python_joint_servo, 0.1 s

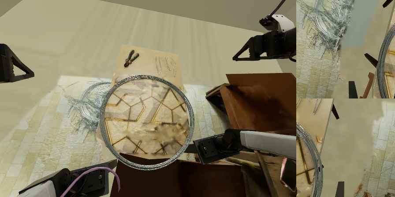R joints -13 74 90 -80 -5 -11, 270 -356 306, 46 -1 -89, -2 -100 1, 90. L joints 12 73 89 -79 5 11, 268 349 305, 46 0 -89, -1 -100 0, 90. Camera 60 79 504, 44 -19 -88, -21 -97 11
right.servo_j([-0.232, 1.286, 1.571, -1.389, -0.092, -0.190])
right.gripper.move(0.090)
left.servo_j([0.207, 1.279, 1.555, -1.382, 0.094, 0.190])
left.gripper.move(0.090)

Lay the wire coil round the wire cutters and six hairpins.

right.servo_j([-0.168, 1.176, 1.361, -1.277, -0.071, -0.145])
right.gripper.move(0.084)
left.servo_j([0.109, 1.154, 1.348, -1.287, 0.043, 0.088])
left.gripper.move(0.084)
